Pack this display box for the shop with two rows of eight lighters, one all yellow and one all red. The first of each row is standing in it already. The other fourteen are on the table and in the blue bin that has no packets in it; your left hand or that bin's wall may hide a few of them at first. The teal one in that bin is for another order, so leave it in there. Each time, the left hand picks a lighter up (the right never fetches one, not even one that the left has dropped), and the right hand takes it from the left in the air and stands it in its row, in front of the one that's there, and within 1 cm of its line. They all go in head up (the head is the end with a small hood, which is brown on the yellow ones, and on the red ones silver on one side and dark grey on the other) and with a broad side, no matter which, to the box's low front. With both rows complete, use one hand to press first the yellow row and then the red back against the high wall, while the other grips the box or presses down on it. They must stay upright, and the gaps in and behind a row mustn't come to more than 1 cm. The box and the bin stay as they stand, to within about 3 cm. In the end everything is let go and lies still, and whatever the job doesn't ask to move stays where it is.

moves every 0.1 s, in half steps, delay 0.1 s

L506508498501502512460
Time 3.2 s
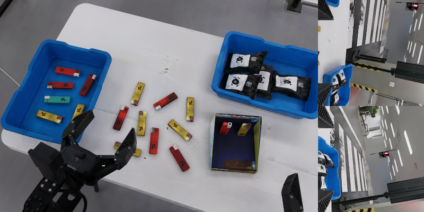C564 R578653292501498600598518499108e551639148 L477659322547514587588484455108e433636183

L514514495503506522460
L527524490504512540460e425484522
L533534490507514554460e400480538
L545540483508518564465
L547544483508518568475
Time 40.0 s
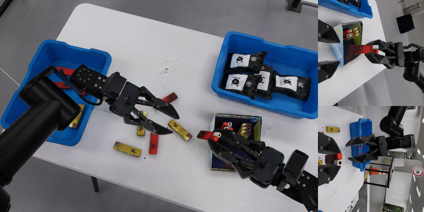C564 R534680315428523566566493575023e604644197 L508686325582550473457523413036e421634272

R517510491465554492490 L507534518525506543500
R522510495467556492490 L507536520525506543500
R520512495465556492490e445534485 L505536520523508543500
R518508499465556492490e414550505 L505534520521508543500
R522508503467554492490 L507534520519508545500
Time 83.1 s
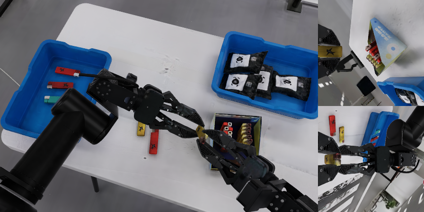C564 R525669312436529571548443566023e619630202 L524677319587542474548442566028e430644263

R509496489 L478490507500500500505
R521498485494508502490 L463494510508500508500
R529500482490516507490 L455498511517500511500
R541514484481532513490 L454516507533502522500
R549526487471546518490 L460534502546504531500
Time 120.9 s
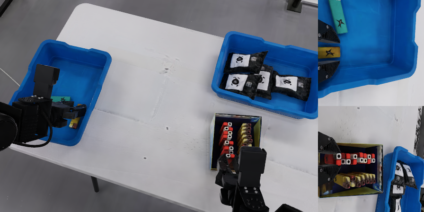C564 R546701308505570571600500492023e582654191 L437714352523581553595492471036e392601266

R500510500 L502512500
R498512498 L500506498
R500514500
R500512498e512496503
R500508498e512496505
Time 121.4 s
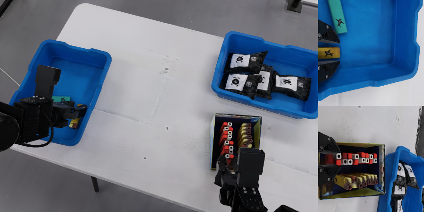C564 R546703308505570571600500492023e583654191 L437715352523581553595492471036e393602266

R500500500 L500500500
hold
hold
hold
hold
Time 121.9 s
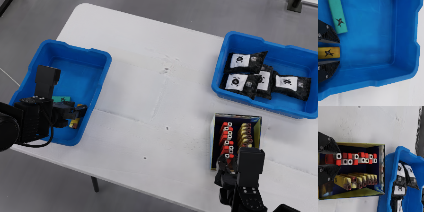C564 R546703308505570571600500492023e584653192 L437715352523581553595492471036e393602266

R500500500502500500514 L500500500500500500476
R500500500502500500508 L500498500500500500476
R498502500500500500505 L500498500500500500482
L500498500500500500489
R498492494 L494484500500500500489
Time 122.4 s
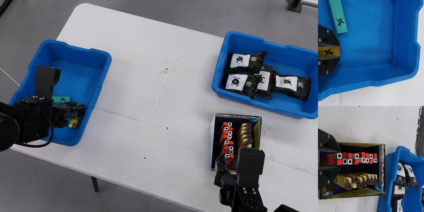C564 R546703308506570571600500492031e584653191 L437715352523581553595492471023e393601266

R497484488 L488468501500500500489
R497472478 L478440503
R498462474502498500500 L474422504
R489456479506488496500 L490416499498500494490
R483456485507482490500 L513422491493500486490
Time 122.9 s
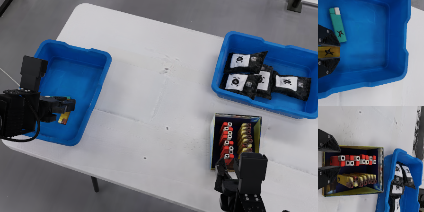C564 R545697304504569572600500494031e586652189 L432704351523582552595491471023e389594263

R470456498513472485511 L555436481485502479490
R462454508515466483511 L583450473480502473490
R461458510515462481509 L606456470476500465490
R459456514517462481500 L610462465470498464490
R461458512517462481500 L614462467466492462490
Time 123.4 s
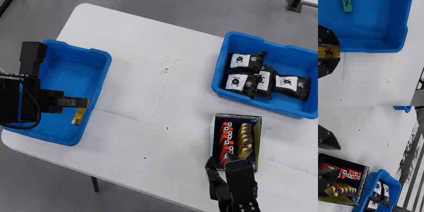C564 R536686304491560580596483524042e597648194 L453690342546583533589460477023e388589262

R457456513517462481500 L610462469462484462490
R459456512517462481500 L606466468458480464490
R459456512517460481500 L604468468454478465490
R461458512517462481500 L598470470450474467490
R461456510517462481500 L590472471448474469490e521546515
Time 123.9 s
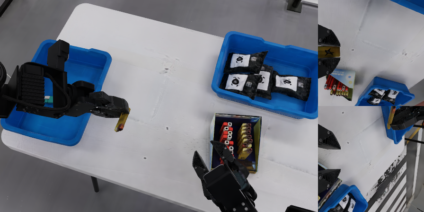C564 R526676307474552581580464549042e607641205 L479682333566574514573432512023e392596268

R459456510517462481500 L584478471444474473490e521548511
R461456512517462481500 L582480469440472474490
R461468516513466483500 L579484473449474477490
R465476520513472485500 L573494474455480483490
R468494528510484491500e490492535 L565498478465482484490e550654429
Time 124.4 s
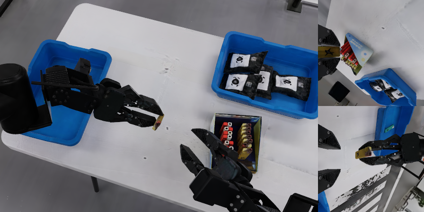C564 R516667310456547576554446565042e613632218 L500676326579561498551435557023e398609269

R470506530504492496500e480506527 L549502487471482486490e546618439
R477512523 L526508496487490491490
R487508521 L518504503
R493506510 L506506504
R496502504 Le512516491
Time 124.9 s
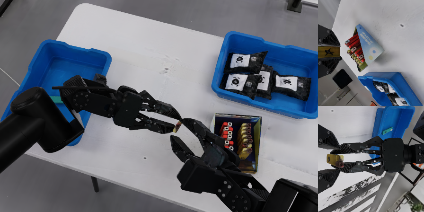C564 R511669316453547575548443566042e610632224 L510677323584554496541441570023e406630260

Le509514489
hold
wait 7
R500496502
R502492504
R504492504500500500470
